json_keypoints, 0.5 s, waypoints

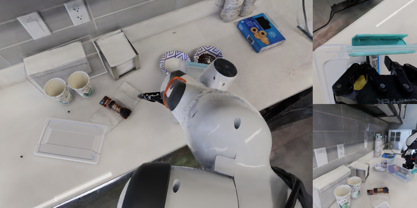R 434 -174 58, 2 17 -99, 36 92 16, 43. Camera 159 14 863, 39 -8 -92, -20 -98 0
{"arm": {"points": [431.6, -193.8, 176.2, 422.3, -202.6, 52.8, 445.1, -144.8, 63.0]}}

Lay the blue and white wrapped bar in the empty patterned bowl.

{"arm": {"points": [432.0, -193.7, 142.7, 422.0, -201.3, 19.3, 444.3, -143.7, 29.9]}}
